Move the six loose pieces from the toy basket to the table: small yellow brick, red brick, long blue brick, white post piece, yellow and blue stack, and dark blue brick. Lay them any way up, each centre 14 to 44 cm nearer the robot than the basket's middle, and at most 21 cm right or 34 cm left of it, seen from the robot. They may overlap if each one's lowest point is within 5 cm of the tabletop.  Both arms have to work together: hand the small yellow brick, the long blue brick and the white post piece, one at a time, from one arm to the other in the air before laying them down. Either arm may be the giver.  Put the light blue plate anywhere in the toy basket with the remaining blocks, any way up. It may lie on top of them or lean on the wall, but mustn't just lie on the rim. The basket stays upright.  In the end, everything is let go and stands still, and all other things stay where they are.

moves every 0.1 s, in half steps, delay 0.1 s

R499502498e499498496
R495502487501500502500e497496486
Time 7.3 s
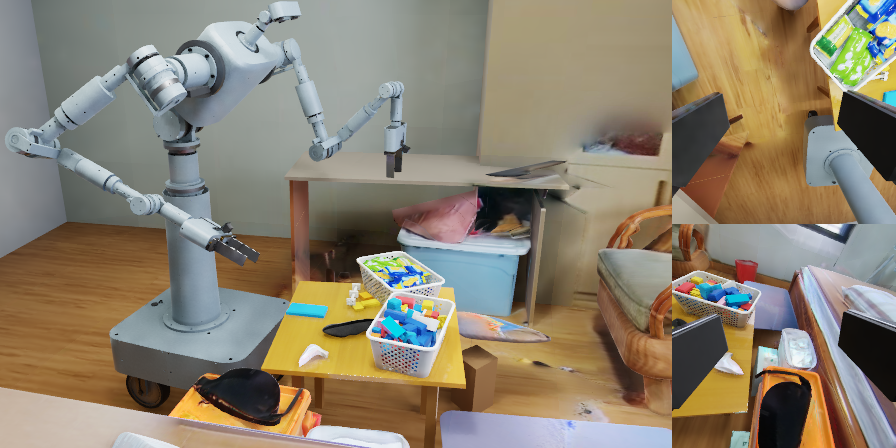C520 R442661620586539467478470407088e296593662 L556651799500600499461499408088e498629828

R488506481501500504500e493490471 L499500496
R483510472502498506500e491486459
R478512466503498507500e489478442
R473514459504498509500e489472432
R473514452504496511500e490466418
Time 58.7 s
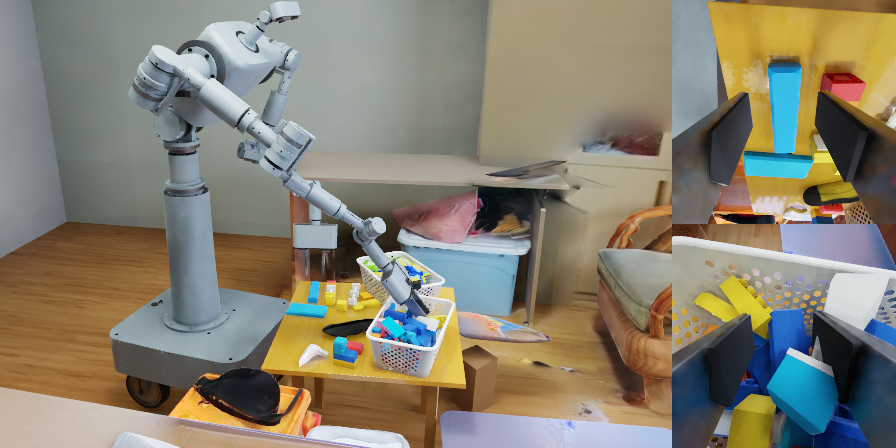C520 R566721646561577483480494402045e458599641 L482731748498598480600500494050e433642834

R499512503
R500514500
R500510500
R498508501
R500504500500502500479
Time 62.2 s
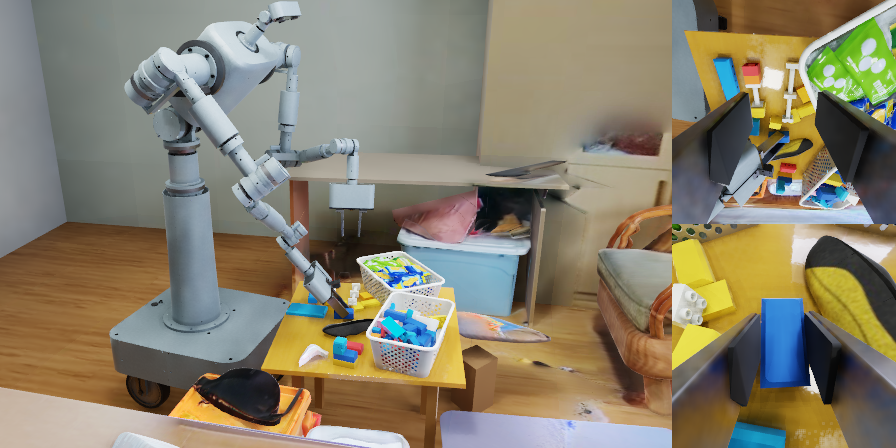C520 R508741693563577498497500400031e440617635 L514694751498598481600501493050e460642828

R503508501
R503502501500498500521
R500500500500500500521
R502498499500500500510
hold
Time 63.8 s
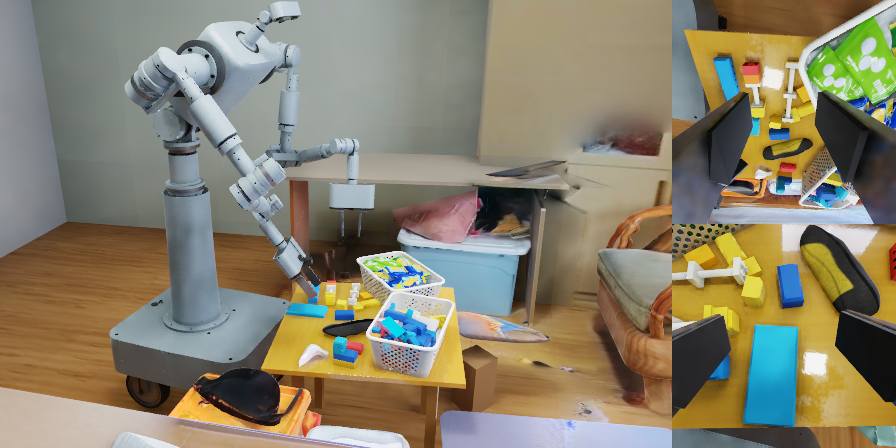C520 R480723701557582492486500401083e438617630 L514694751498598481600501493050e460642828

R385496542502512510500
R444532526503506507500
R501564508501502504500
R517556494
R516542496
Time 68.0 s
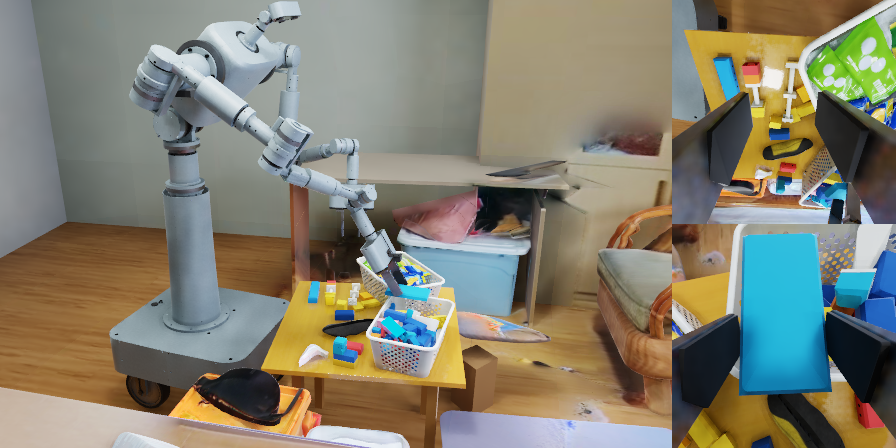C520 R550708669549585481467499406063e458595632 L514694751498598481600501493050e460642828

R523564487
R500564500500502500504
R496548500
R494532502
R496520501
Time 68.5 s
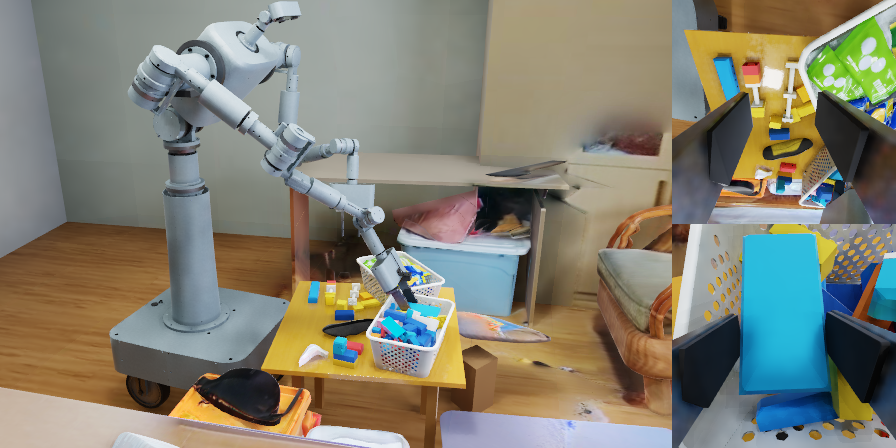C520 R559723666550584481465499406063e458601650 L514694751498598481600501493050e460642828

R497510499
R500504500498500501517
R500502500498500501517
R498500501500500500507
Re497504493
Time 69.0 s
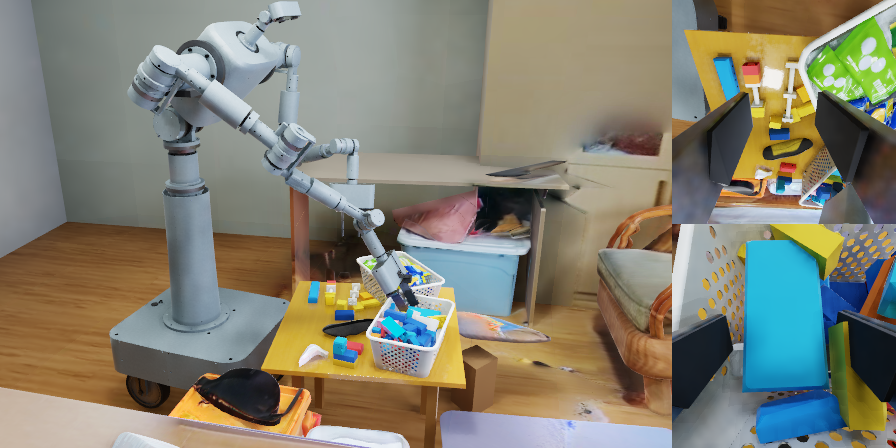C520 R559724666550584480465499406080e458601655 L514694751498598481600501493050e460642828

hold
hold
hold
hold
R497470499
R492438497
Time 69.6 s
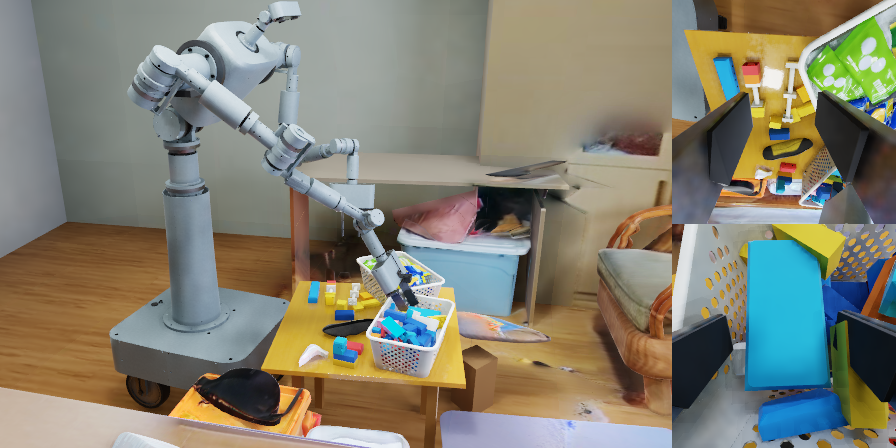C520 R558723666550585480465499406080e458601651 L514694751498598481600501493050e460642828

R484414493
R476404492
R458404491
R443410492
R447420495
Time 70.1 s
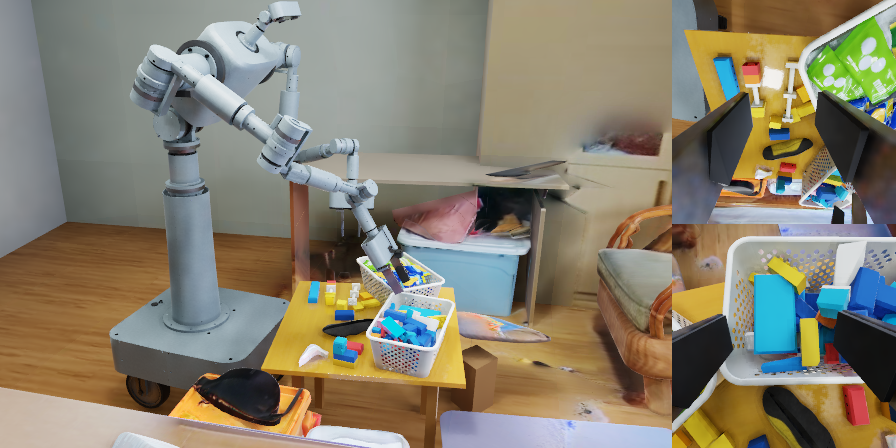C520 R549701665549585480465499406080e458592626 L514694751498598481600501493050e460642828

R457432493
R468452495
R480468497
R491482499
R499494498
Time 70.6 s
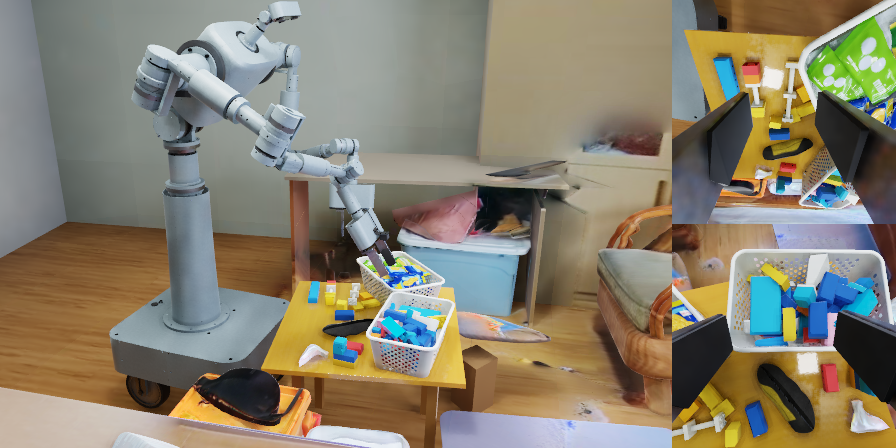C520 R539688664549585480465498406080e456585614 L514694751498598481600501493050e460642828

hold
hold
hold
hold
hold
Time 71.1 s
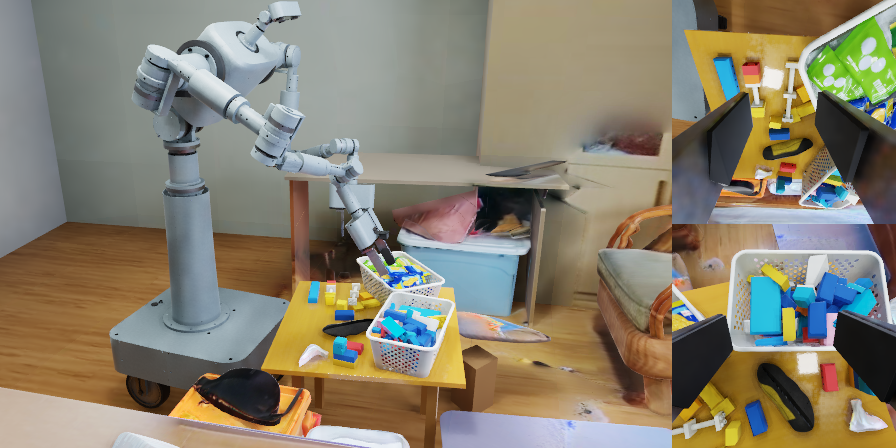C520 R539688664549585480465498406080e456584613 L514694751498598481600501493050e460642828

hold
hold
hold
hold
hold
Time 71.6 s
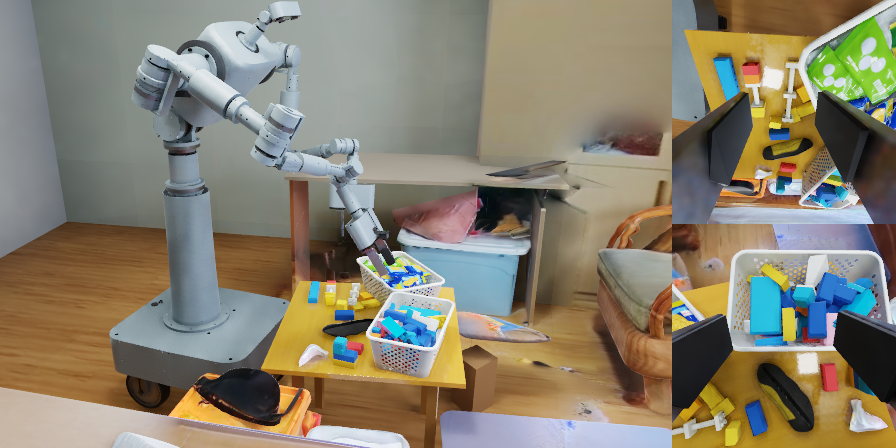C520 R539688664549585480465498406080e456584613 L514694751498598481600501493050e460642828

hold
hold
hold
hold
hold
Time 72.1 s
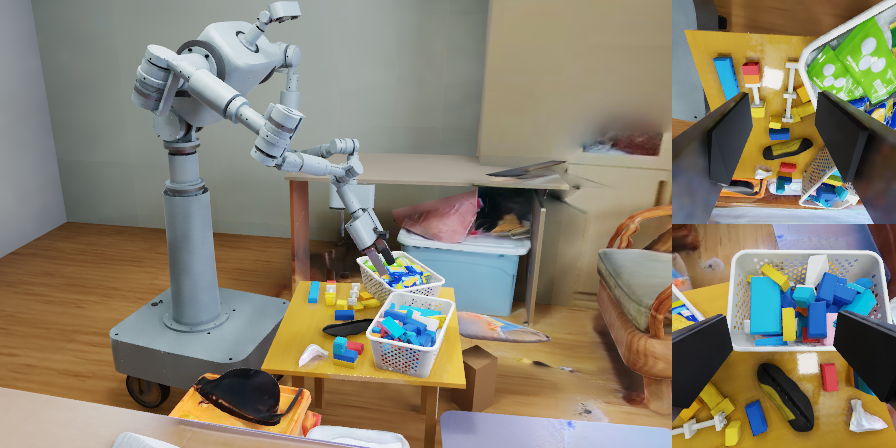C520 R539688664549585480465498406080e456584613 L514694751498598481600501493050e460642828

done
